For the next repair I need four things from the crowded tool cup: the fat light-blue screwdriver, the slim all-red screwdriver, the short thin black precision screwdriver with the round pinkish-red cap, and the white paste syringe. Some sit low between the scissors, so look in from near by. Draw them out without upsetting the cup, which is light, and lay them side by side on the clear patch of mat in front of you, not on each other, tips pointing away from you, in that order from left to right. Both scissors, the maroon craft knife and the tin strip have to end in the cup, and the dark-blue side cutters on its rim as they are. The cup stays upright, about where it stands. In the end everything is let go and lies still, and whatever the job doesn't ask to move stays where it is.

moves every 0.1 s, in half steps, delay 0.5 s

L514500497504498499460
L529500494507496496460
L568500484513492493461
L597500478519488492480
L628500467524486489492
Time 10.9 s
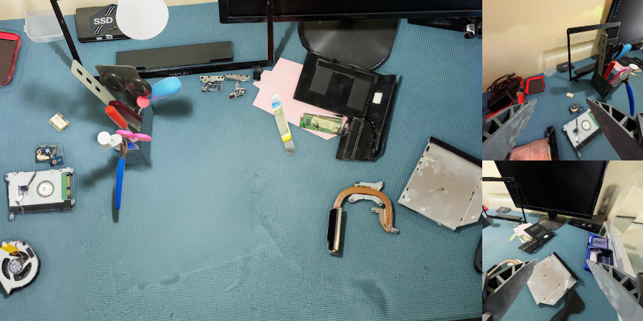C576 R596702300470559575593502535079e611620188 L398699307533556576592499460079e392658181

L642500464526484486500
L643498470523484485500
L636496478523484485500
L608498490518486486500
L581500497514488487500
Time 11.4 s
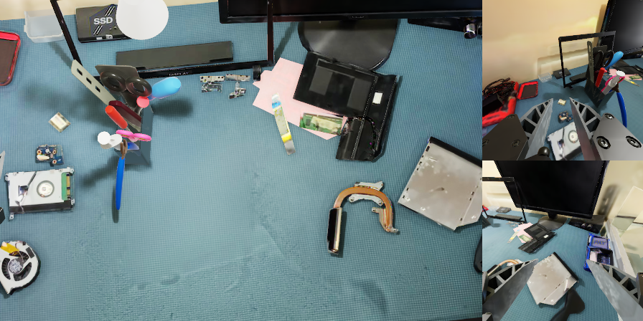C576 R596702300470559575593502535079e611620188 L413699304529546584595501467026e402662173

L541496502509494492500
L516502501
hold
hold
hold
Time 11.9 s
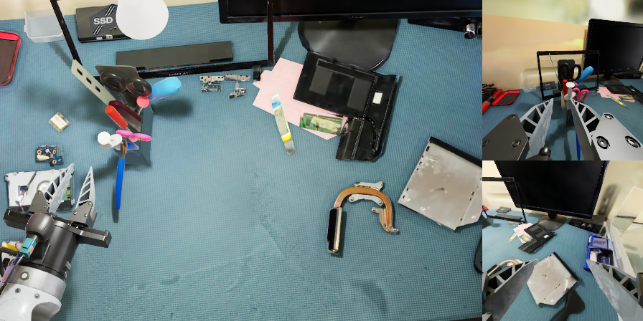C576 R596702300470559575593502535079e611620188 L443699299519525595598498481026e423667162

hold
L500504508
L501506516
L507510533
L510514547
L510510549500498502500
L509508543
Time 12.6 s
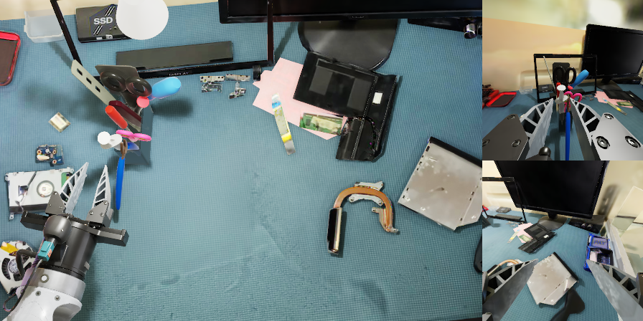C576 R596702300470559575593502535079e611620188 L446699300518523596598495482026e426669162

L508504529
L502504520
L501502512500500500474
L501500506500500500474
L500500502500500500488
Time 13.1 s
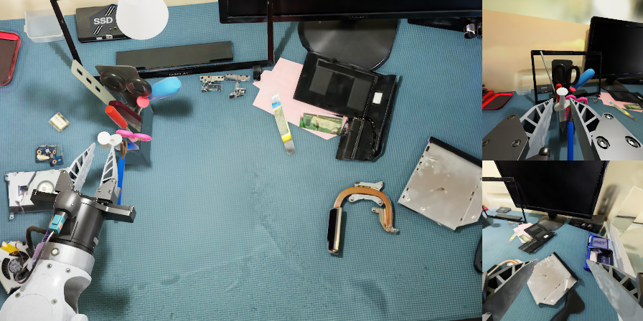C576 R596702300470559575593502535079e611620188 L448702309517523596599495484026e426676169

L500500500500500500491
L500500500500500500491
L500500500500500500491
L498500498502500500491
L498498498504500497491
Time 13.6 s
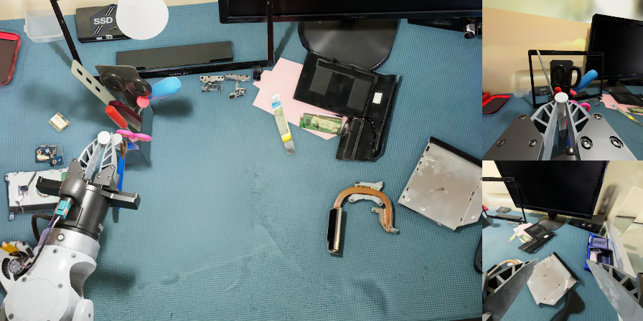C576 R596702300470559575593502535079e611620188 L449702312517523596599495484010e427679173

L495498495505502493491
L494496493509502492491
L492490491507500494491
L494482491
L494460491502508500491
L494446489503518504491
L491428486508538509491
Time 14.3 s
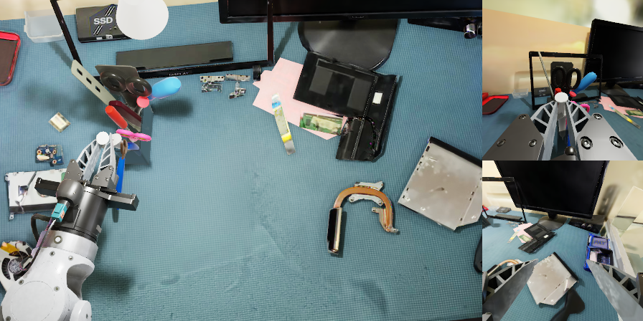C576 R596702300470559575593502535079e611620188 L448702312519519596598493483010e426679173

L490418482511556512491
L484414483512564518491
L482416483510568520491
L483416487512566520491
L481416490512564518491
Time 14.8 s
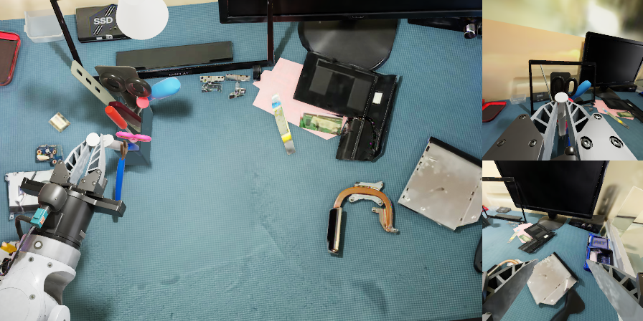C576 R596702300470559575593502535079e611620188 L447693309529516594596491472010e421675172

L484434493509552514491
L487450499509536512491
L494476499506518507491
L496490503502506502491
hold
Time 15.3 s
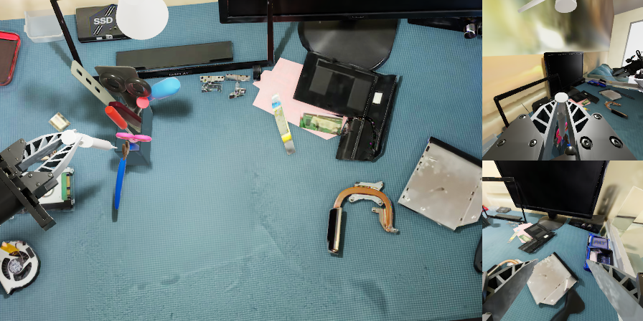C576 R596702300470559575593502535079e611620188 L446672303576515563563505422010e396665184

hold
hold
hold
L510502488502504508491
L520502477501508514491
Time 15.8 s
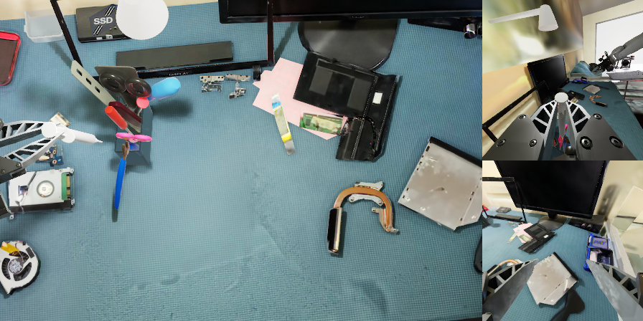C576 R596702300470559575593502535079e611620188 L444664303587518545544511411010e386659196

L546514458504522530491
L565526441509532543491
L585544435517542552491
L593562436524550556491
L594582443530554555491
L592592452533556552491
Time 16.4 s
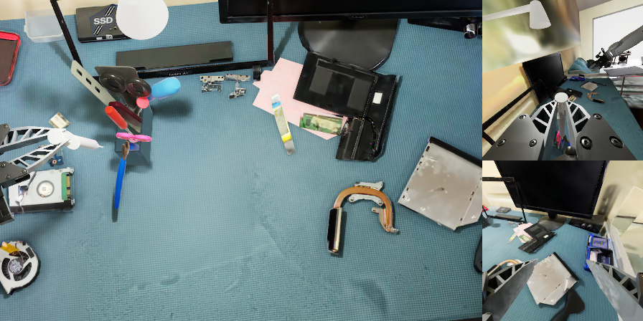C576 R596702300470559575593502535079e611620188 L447664299588525541538516409010e385656197

L587600457535556552491
L577608459538556555491
L575622460541560561491e615316737
L590626452541568561491e660398738
L592614450537566558491e687462710
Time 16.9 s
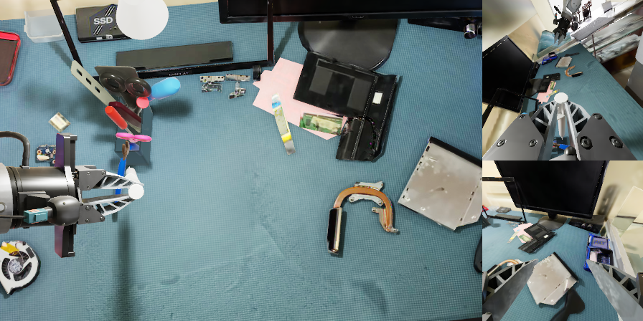C576 R596702300470559575593502535079e611620188 L469679286579558518489543410010e379639211

L581600458536558554491
L572586471534552556491
L567578470533550559491
L562566475530544553491
L554562476525538550491
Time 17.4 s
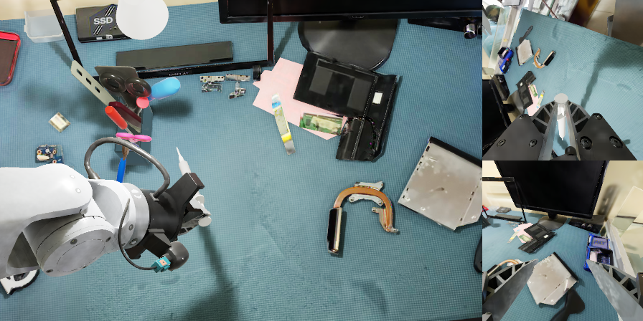C576 R596702300470559575593502535079e611620188 L487705282550585515432550447010e398600257

L539558484518526537491
L528556488511516522491
L509546494504506511491
L504538497
L502522500
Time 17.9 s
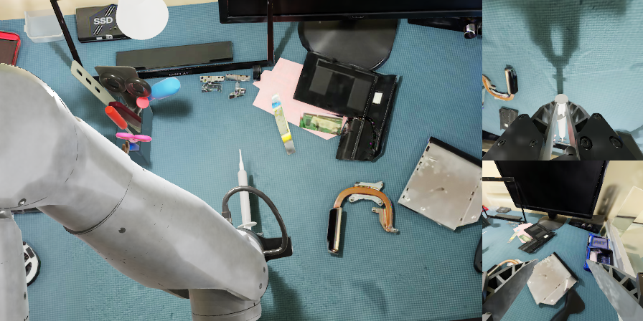C576 R596702300470559575593502535079e611620188 L501725277511595529401514492010e450603282

L502512500
L502506500500502498519
L502504500500502498519
L502500500500500500514
hold
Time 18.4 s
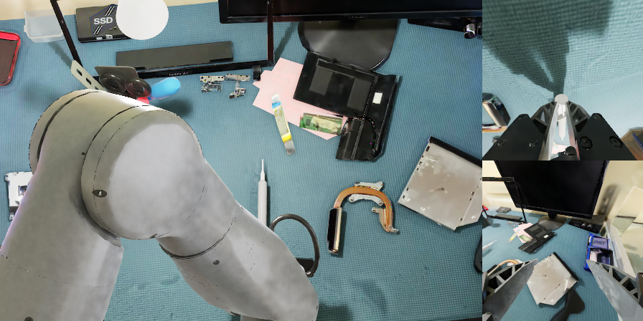C576 R596702300470559575593502535079e611620188 L506736275500594535400499502010e472611279

hold
hold
hold
L500492498
L500482498
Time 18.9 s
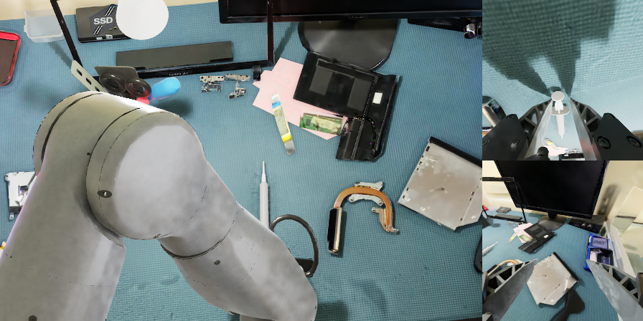C576 R596702300470559575593502535079e611620188 L506737275500594535400500503027e472612279

L493458504500490498500
L486440509499480494500
L473426528498460490496
L461420539495442487500
L453420551498428482500
L446426554500422482500
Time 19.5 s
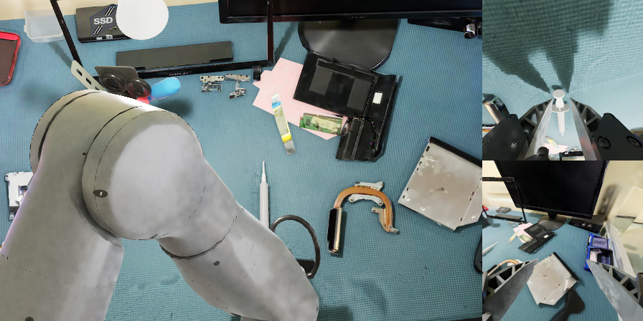C576 R596702300470559575593502535079e611620188 L506735275500594535400500502027e470610279

L442434555500420482500e390478490
L440440554502420481500e398482483
L438444556507422484500
L437450552509420484500
L434454557515420485500e479428457
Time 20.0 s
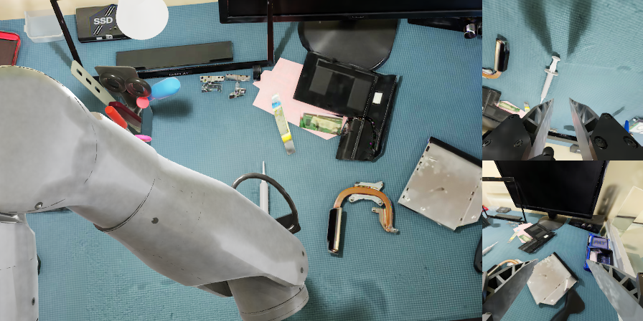C576 R596702300470559575593502535079e611620188 L496717283494595531411509456024e449601281

L429456560518418486500e475440460
L424460557523416485500
L426466554525416484500
L429480540527420482500e485462468
L434484538531424481500e508450468
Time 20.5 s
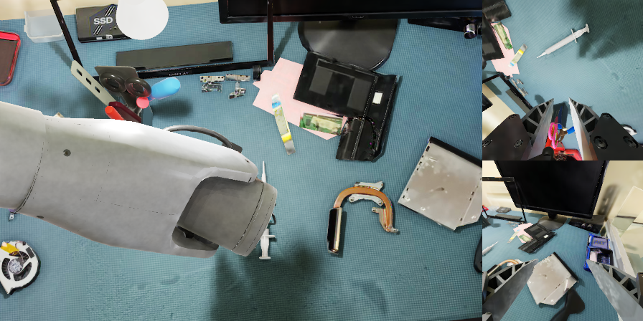C576 R596702300470559575593502535079e611620188 L482704294488596527464521409024e429594276

L434486536535430482500
L443494530538434478500
L447504519539438473500
L454508516540442469500
L462516506541448463500
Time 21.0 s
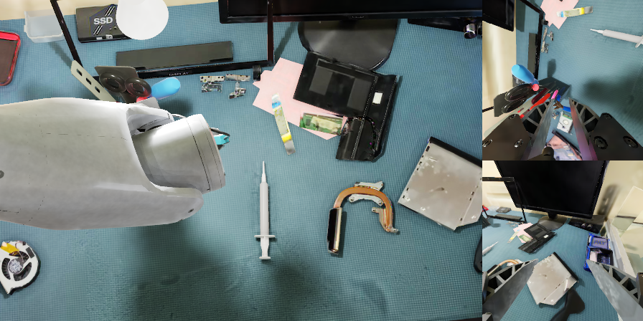C576 R596702300470559575593502535079e611620188 L465697306482592535537539416024e421586269

L468518503544454458500
L476522495545460452500
L484526493544466448500
L489528486537476451500
L493528485532482457500
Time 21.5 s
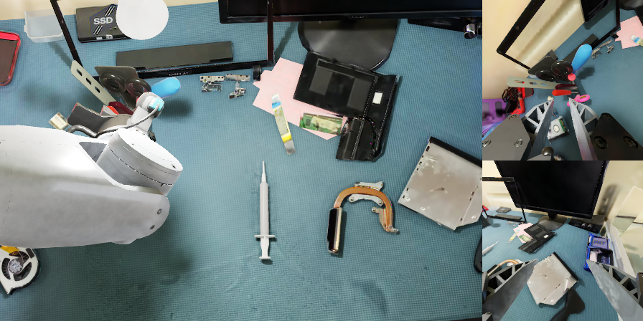C576 R596702300470559575593502535079e611620188 L453695315478579557584545470024e415587266

L495522487520488469500
L495518487510494481500e465554491
L497506495506498491500e468538486
L493508495
hold
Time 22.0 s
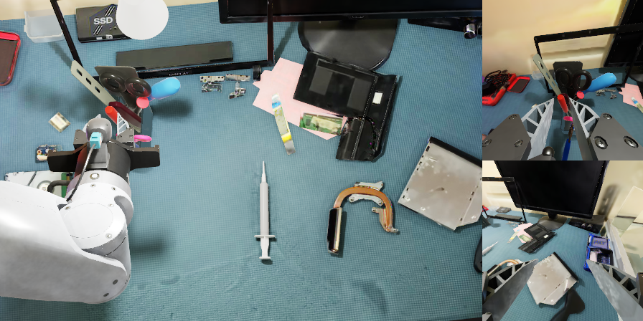C576 R596702300470559575593502535079e611620188 L450698317489557581599505510024e405601268

hold
hold
L499506504
L498508511500498502500
L498514519
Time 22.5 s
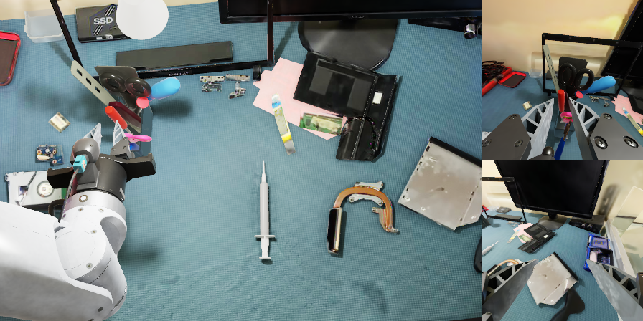C576 R596702300470559575593502535079e611620188 L449700315492552585599492514024e401609268

L499516525e487526495
L499516525e481528490
L496514521
L497510515
L498506509
L499504504498500500476
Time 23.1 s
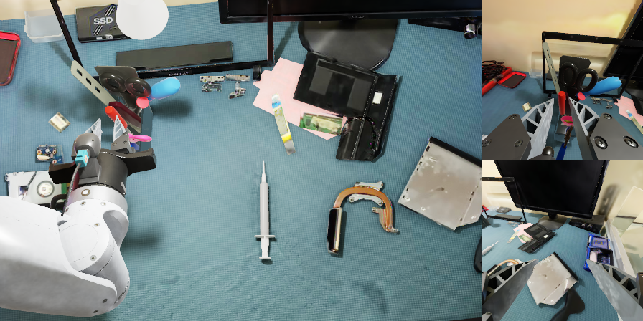C576 R596702300470559575593502535079e611620188 L449702318491551585599492515024e401611268

L500502502498500500476
L500500502500500500488
L500500500500500500488
L500500500500500500488
hold
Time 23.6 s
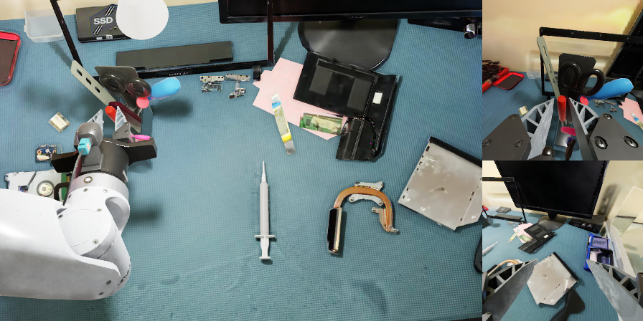C576 R596702300470559575593502535079e611620188 L448705322491552585599492515019e399615267

L500494500
L498488500
L498472500
L496458501
L496434501502514500490
L494416501504528499490
L488404501505548497490
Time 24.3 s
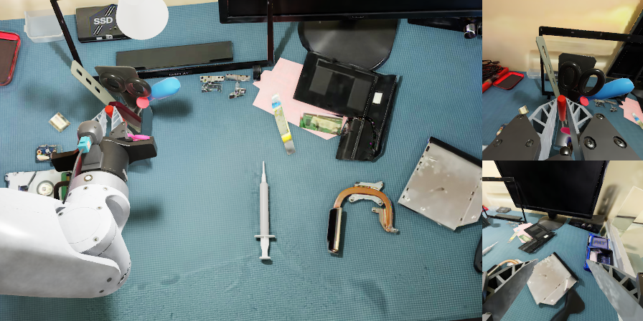C576 R596702300470559575593502535079e611620188 L448705322491552585599493515013e398614266

L488396502507564496490e399512270
L484388503509570494490e459454316
L496376503511586494490e506410372
L484378503509584496490e520410408
L469384500508576500490e519434435
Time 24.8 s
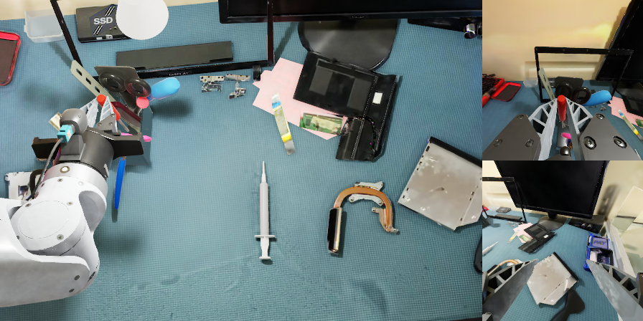C576 R596702300470559575593502535079e611620188 L449691322506552585600494497013e389606252

L467420501507548503490e512464461
L472458504505518503490e506484480
L487490505
hold
hold
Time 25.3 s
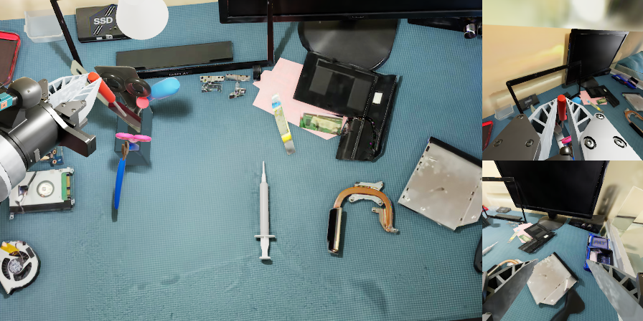C576 R596702300470559575593502535079e611620188 L450671322552547571583491446013e381596224

hold
L507502496500504508490
L517502494501508516490
L544504485503518536490
L562510475502526551490
L584512464505536562490
L591520458507542570490
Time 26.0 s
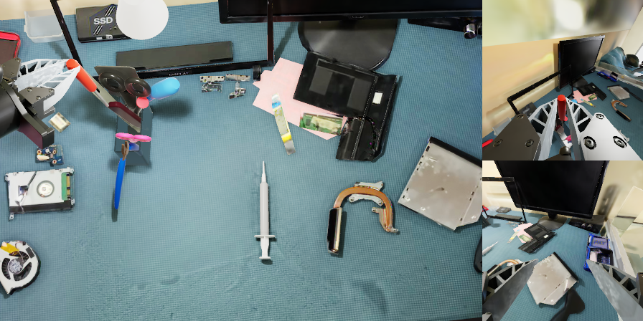C576 R596702300470559575593502535079e611620188 L447664322561547564575494434013e383591220

L596528449509550570490
L591536448510554567490e601434571
L583544446512556565490e606448568
L578548443511558561490
L569558441508562560490
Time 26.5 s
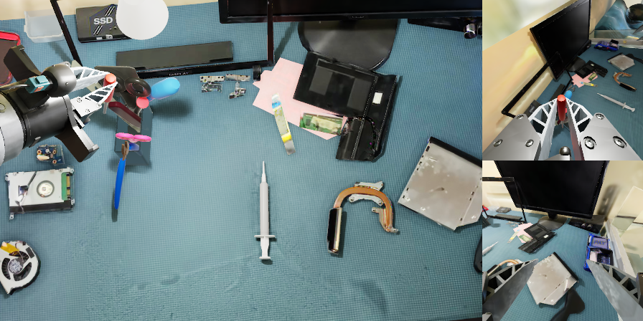C576 R596702300470559575593502535079e611620188 L459666317549568555556524421013e391581227

L561564442510564559490
L548576439510566555490
L540584438509568553490e631510550
L524594440507568552490e631528548
L518600439506568550490
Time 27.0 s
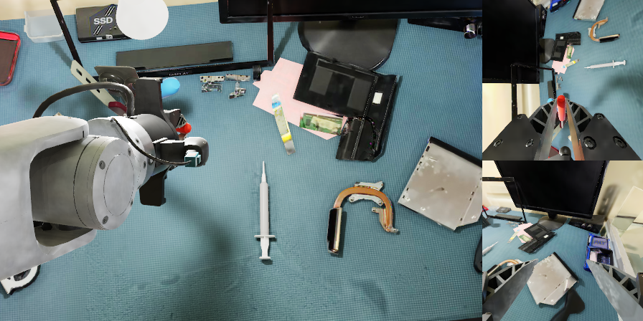C576 R596702300470559575593502535079e611620188 L480675305527585545493549413013e418566243

L498612441506568550490
L488620443506570548490
L473622450505564542490e607608551
L468622456504558538490e585626554
L472610463499536527490
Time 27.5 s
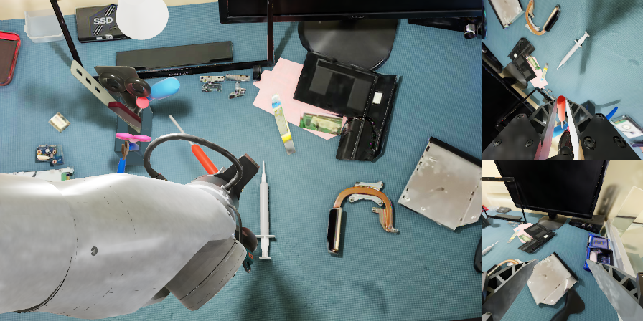C576 R596702300470559575593502535079e611620188 L490695292510589544426536443013e451568255

L480594472497524517490
L487566486500510508490e493580542
L492548491e481558537
L497528495
L497512496
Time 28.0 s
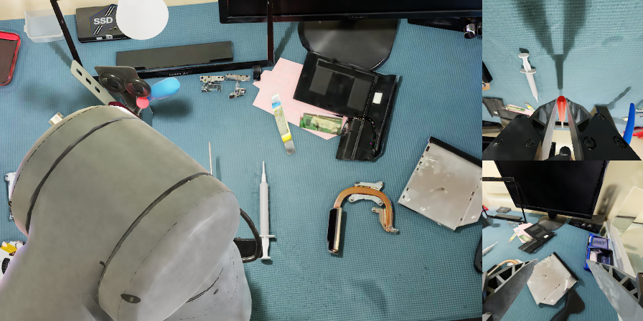C576 R596702300470559575593502535079e611620188 L487723281503588547400506495013e480589266

L498504500498500500514
L500502502500500500514e477508515
L498500502500500500511e477508515
L499502496
hold
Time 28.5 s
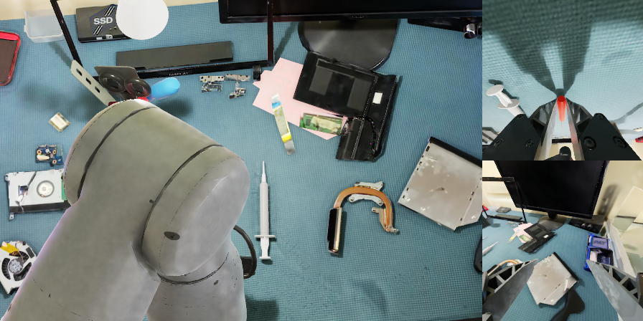C576 R596702300470559575593502535079e611620188 L485736279501589547400500502013e481605273

hold
hold
hold
hold
hold
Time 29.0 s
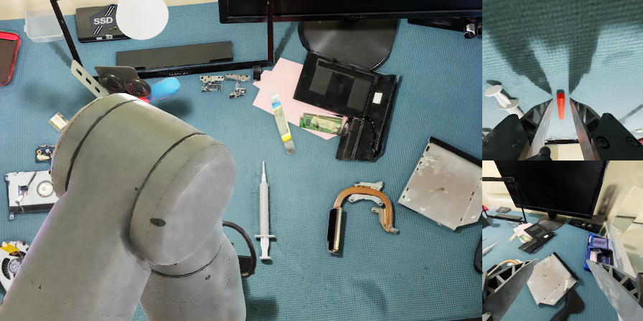C576 R596702300470559575593502535079e611620188 L485736279501589546400500502026e479606275

hold
hold
L500490498
L500482498
L498464502503490495500
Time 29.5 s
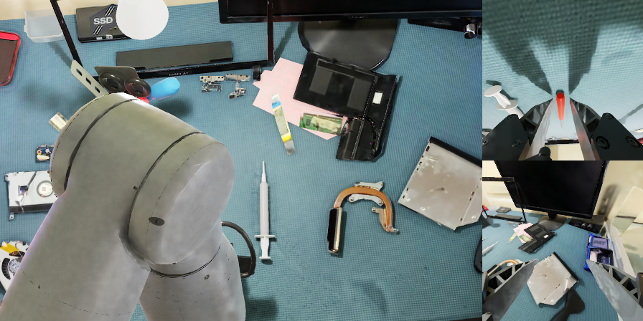C576 R596702300470559575593502535079e611620188 L484736279501589546400500503026e478606275

L499452506506480491500e446476517
L497452515510462478500e413496535
L496458521514448468500
L491466524515438462500
L493460536521432455500
L489456543522424448500
L485454546523420444500
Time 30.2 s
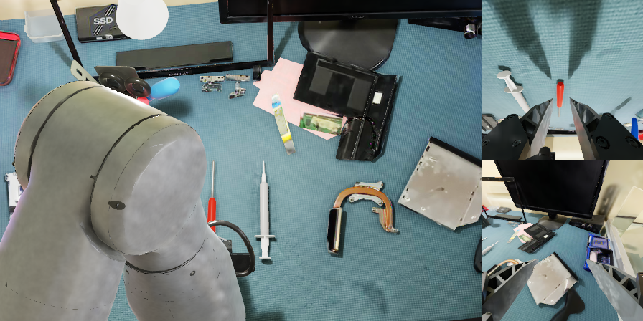C576 R596702300470559575593502535079e611620188 L484729280501587550400506492026e472602276

L483454544521420443500
L480456541518422441500e453492502
L482456541516430441500e484466491
L486448550520440447500
L480452549517440445500
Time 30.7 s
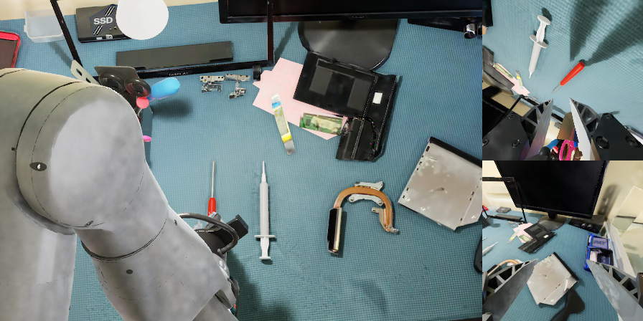C576 R596702300470559575593502535079e611620188 L483720287501579561425541448026e460602280

L477452548516440441500e445480489
L473456547512440440500e448472484
L470454553512444442500
L459466556510442441500
L450478555508442439500e410496472
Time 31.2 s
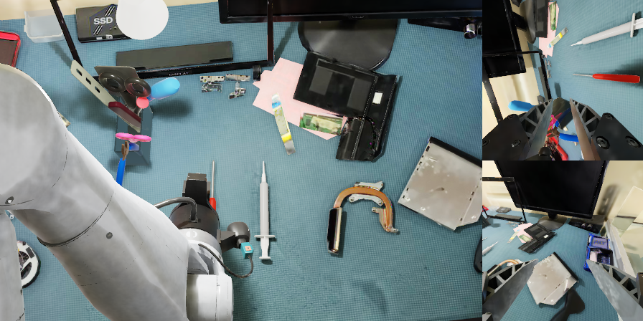C576 R596702300470559575593502535079e611620188 L479708298497569573499573431026e443603282

L443498551503448444500e420500468
L437512548499456455500
L446518534496468470500
L461518520496480482500
L481510508498490492500
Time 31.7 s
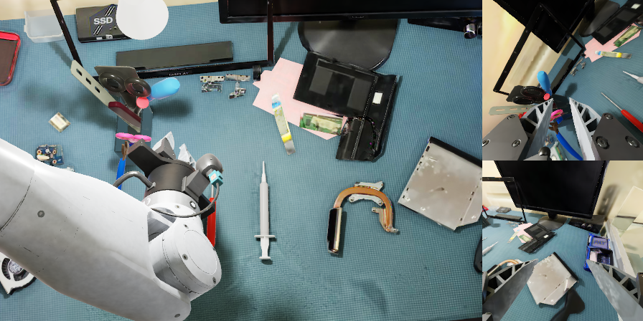C576 R596702300470559575593502535079e611620188 L471699310493564577568559457026e425600278

L491504504
L496500503
L496500503
hold
hold
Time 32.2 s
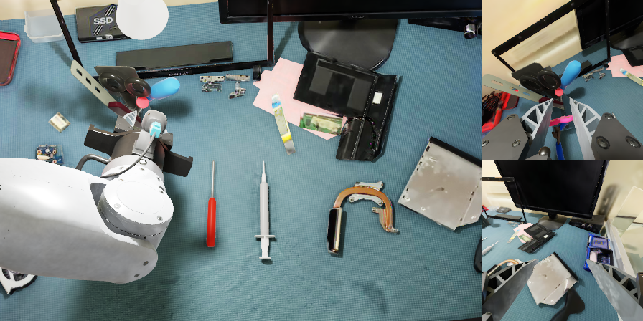C576 R596702300470559575593502535079e611620188 L461701318492568573592534479026e410603272

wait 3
L497506507
L497510515
L497520523500498500500
L498526531
L500526529
L499522525
L499516516e520496510
L500510510e522490510
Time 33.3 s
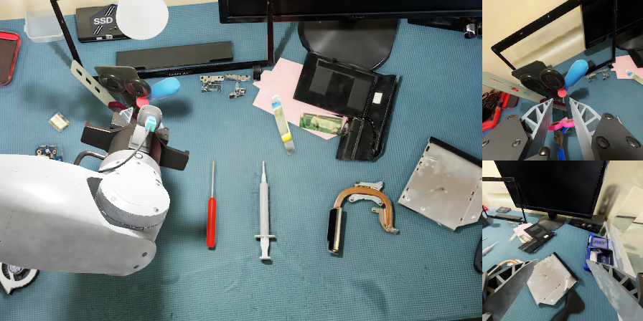C576 R596702300470559575593502535079e611620188 L459703320491568573592533481026e409604272

L501502506500500502474
L502500502500500500474
L502500502500500500483
L502500502500500500483
L502500502500500500483
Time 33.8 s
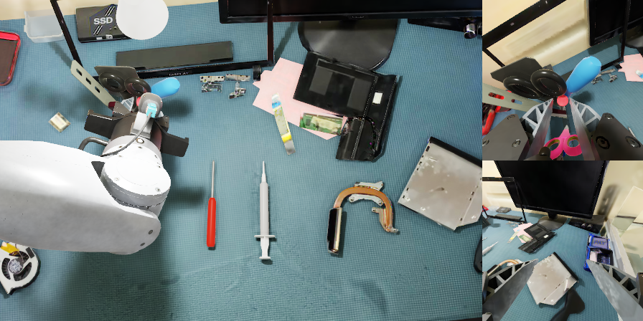C576 R596702300470559575593502535079e611620188 L459709326490568573593533482026e412606274

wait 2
L502498498502502500490
L502496498506502501490
L503492493512504499490
L504490489516506499490
L505484487510506500490e517486505
L510478488506504501490e519476502
L518454496
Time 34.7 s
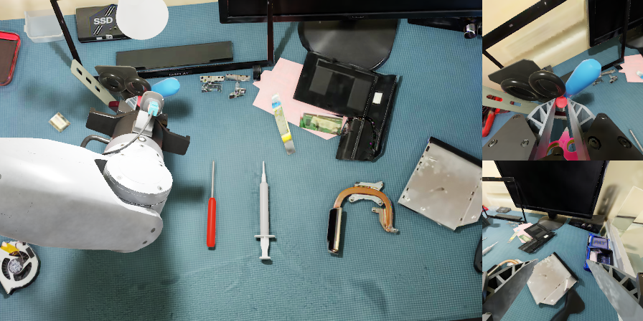C576 R596702300470559575593502535079e611620188 L459708327490567574592533482018e414605275

L521444494
L528424496500506500490
L531414493498510500490
L533406493492528502490
L532404489486544503490
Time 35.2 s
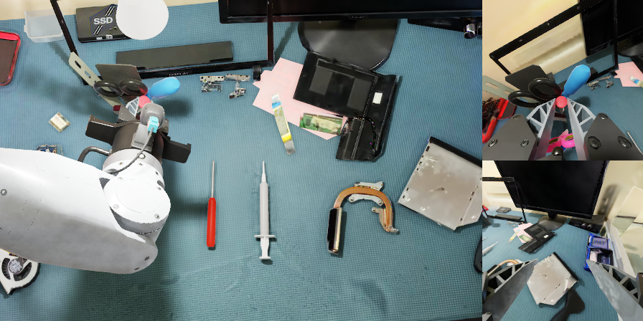C576 R596702300470559575593502535079e611620188 L461704325493559580592535482018e416602275

L515402485484546503490
L506406478484548503490e411472376
L499428486492534500490e432494408
L496450493495520497490
L497476496498510500490
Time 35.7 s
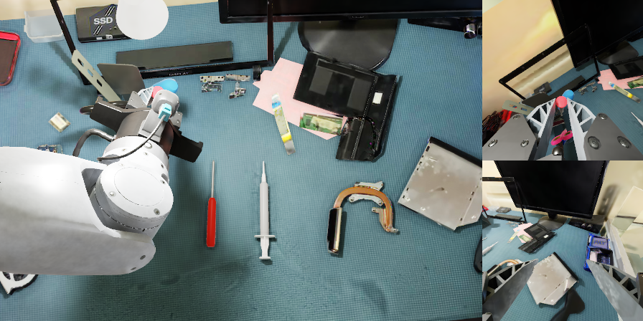C576 R596702300470559575593502535079e611620188 L469686322505565576587535465018e410590265

L496488503
hold
hold
hold
L505500495499506506490
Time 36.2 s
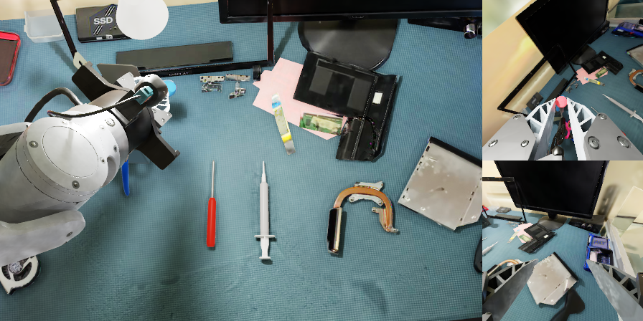C576 R596702300470559575593502535079e611620188 L471670317527573563569531435018e395583243

L514502491498512511490
L533506483501528524490
L544512474502542536490
L551522463499554545490
L553530458500562549490
L548544455502566551490
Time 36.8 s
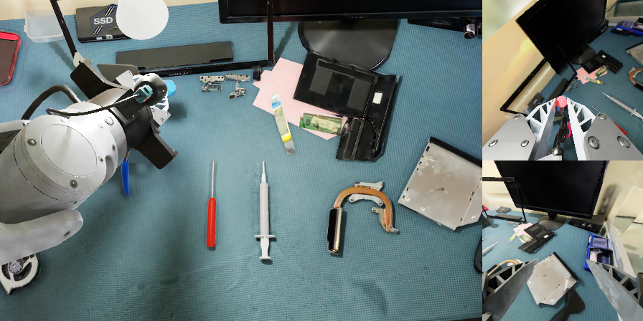C576 R596702300470559575593502535079e611620188 L471669317526574562567533433018e397582243

L542556454504566548490
L533568452504566546490e587490545
L526576450506566546490e593498546
L520586447507566545490
L515594446508568547490
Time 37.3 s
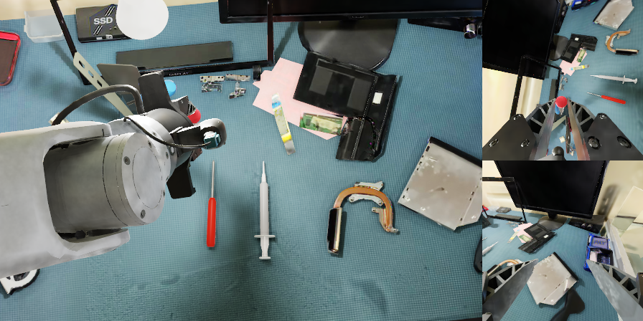C576 R596702300470559575593502535079e611620188 L483674308524582552516549414018e412573250

L509600447510566549490
L508602449512564549490
L510604451515564550490e652572532
L513602454517564552490e653592519
L515600456516554548490
